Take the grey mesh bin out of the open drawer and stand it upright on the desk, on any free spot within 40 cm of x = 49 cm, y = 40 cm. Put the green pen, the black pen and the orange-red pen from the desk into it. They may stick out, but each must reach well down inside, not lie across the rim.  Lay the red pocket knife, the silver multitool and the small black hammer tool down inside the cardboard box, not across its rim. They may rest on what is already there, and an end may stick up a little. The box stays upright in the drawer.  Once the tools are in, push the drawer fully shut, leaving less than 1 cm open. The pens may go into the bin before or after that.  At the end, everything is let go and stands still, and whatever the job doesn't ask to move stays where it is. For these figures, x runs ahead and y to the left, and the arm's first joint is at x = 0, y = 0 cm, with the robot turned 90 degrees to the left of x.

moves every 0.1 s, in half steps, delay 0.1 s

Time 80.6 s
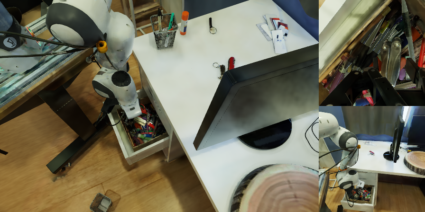C562 R467742360504600498536500593047e456576360

R502498504
R503498502
R502498504
hold
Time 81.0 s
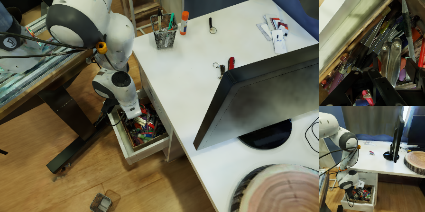C562 R468742360504600498536500593047e456576359

hold
hold
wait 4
R497486501
R497474501
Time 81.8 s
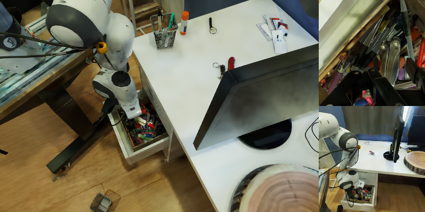C562 R468742360505600498536500593047e456576359

R494440501
R493406500
R490358501
R486320503
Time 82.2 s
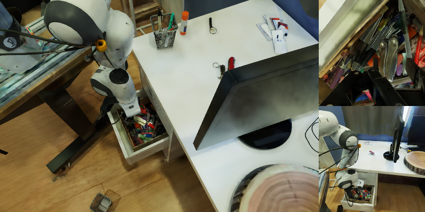C562 R468737360507600498536499593047e457571359

R482292503
R476278504500500507500
R470272502500514507500
R465270504502526508500
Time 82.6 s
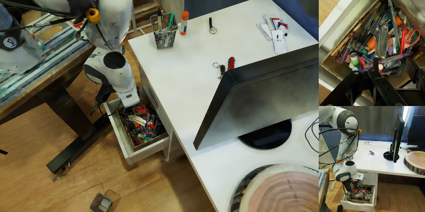C562 R469713360508600498536499593047e457548357

R462274507504538509500
R461276509504544509500e393254553
R475276513504550509500
R488276516504554509500
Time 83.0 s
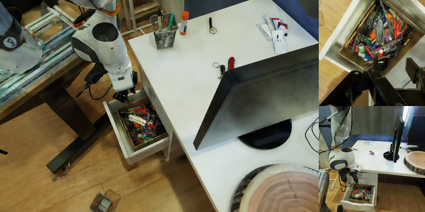C562 R468684360507600498550499587047e449519361

R520288525502558508492
R549298538504562505492
R588330559505564503495e356388629
R616358571507566500500e395432594
